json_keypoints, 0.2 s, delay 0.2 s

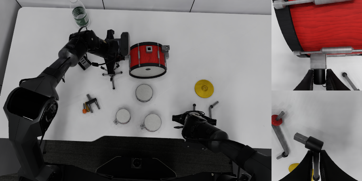R 229 -195 57, 27 -24 -93, 7 97 -22, 7. L 450 96 87, 20 -43 -88, -98 -9 -17, 15. Camera 100 16 864, 27 2 -96, 6 -100 0
{"right": {"points": [196.8, -166.4, 169.3, 228.2, -207.9, 60.3, 230.1, -181.4, 54.2]}, "left": {"points": [426.6, 148.4, 192.8, 432.9, 94.8, 84.2, 467.2, 98.1, 90.2]}}

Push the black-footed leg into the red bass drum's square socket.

{"right": {"points": [167.2, -207.4, 186.4, 201.6, -226.8, 72.7, 208.4, -208.0, 73.3]}, "left": {"points": [423.8, 165.0, 176.3, 439.2, 102.2, 74.8, 458.8, 104.4, 78.3]}}
